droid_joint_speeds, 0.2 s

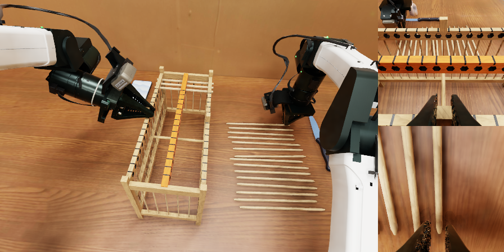R joints -7 150 136 -74 1 -101, 504 -318 30, 4 -1 -100, 100 6 3, 14. L joints -3 110 83 -62 66 89, 352 79 187, -3 -91 -40, -100 4 0, 12. Camera 23 -31 523, 66 3 -75, 7 -100 2

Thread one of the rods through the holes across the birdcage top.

[0.01, 0.03, -0.05, 0.02, 0.02, 0.00, 0.85, 0.00, 0.00, 0.00, 0.00, 0.00, 0.00, 1.00]
